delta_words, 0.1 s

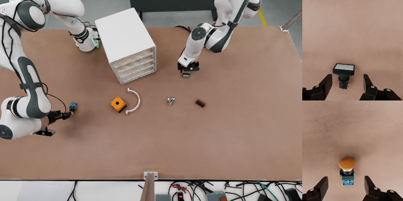R -577 854 226, 6 89 45, -99 -1 14, 70. L 233 858 531, 3 100 2, -100 3 -1, 61. Camera 933, -2 94 34, 100 2 0

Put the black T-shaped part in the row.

R right 0 open 1 L right 16 up 8 away 25 tipnear 1 cw 4 tipleft 2 close 1
